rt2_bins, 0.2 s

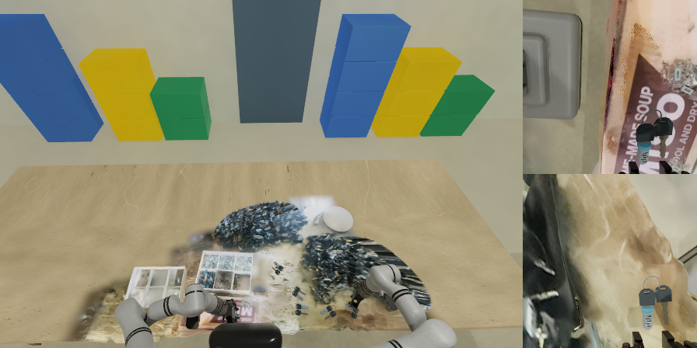R 272 -438 65, 4 6 -100, -83 55 0, 25. L 237 58 60, 7 -34 -94, 100 9 4, 26. Camera -42 -28 1208, 68 -3 -73, -3 -100 1

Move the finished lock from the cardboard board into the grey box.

0 128 128 128 128 128 128 154 128 128 124 128 128 128 154
